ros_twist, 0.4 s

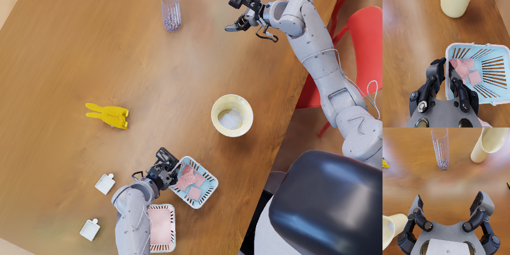R 539 -484 223, 78 13 -61, 17 -99 0, 121. L 398 37 71, -13 -76 -63, -99 7 12, 2. Camera 288 103 1368, 11 -16 -98, -81 -59 0

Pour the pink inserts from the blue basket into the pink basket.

right_twist: {linear: {x: 0.000, y: 0.000, z: 0.000}, angular: {x: 0.00, y: 0.00, z: 0.00}}
right_gripper: {position: 0.121}
left_twist: {linear: {x: 0.012, y: 0.021, z: 0.176}, angular: {x: 0.02, y: -0.16, z: -0.06}}
left_gripper: {position: 0.000}
